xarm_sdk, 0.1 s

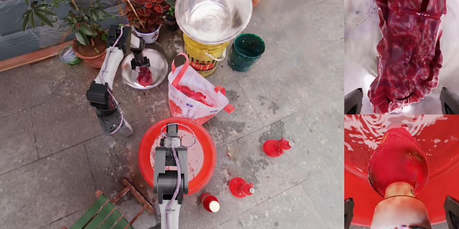R 166 60 214, -13 10 -99, -70 -72 2, 89. L 263 667 100, -2 -3 -100, 96 -28 -1, 77. Camera 137 -59 1167, 14 28 -95, 89 -46 0
right.set_servo_cartesian([166.0, 60.2, 213.7, 178.7, 9.4, -44.3])
right.set_gripper_position(847)
left.set_servo_cartesian([262.9, 666.7, 100.1, -179.3, 2.0, 73.9])
left.set_gripper_position(733)

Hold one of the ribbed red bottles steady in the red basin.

right.set_servo_cartesian([164.6, 70.2, 215.4, 181.4, 24.1, -44.5])
right.set_gripper_position(845)
left.set_servo_cartesian([268.1, 673.2, 145.2, -179.5, 1.2, 64.0])
left.set_gripper_position(741)
